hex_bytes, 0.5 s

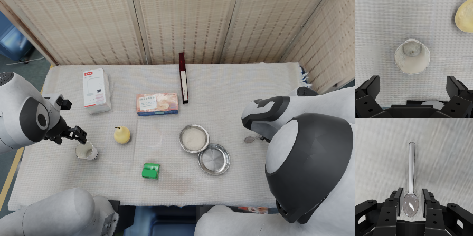R 356 795 266, -1 100 -1, 29 0 -96, 25. L -402 678 200, 3 99 -15, 100 -3 -1, 85. Camera 859, -1 92 40, 100 2 0

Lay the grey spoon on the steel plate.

8078008E08097F97F8B5A800800800800800800013
